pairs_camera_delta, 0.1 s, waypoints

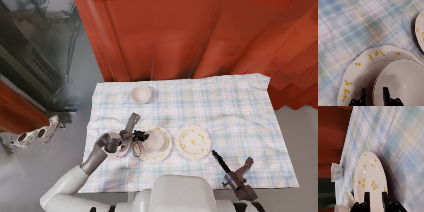R 315 270 1057, -36 -59 72, 35 63 69, 20. L -81 171 1113, 58 -2 81, 75 39 -53, 27. Camera 1141, 0 -45 -90

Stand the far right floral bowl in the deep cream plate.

R: position x=+0 y=+1 z=+1 rotation rx=+0.0 ry=+0.2 rz=-0.2 grip=+1 | L: position x=-5 y=-16 z=-22 rotation rx=+0.0 ry=-0.5 rz=-0.4 grip=+2
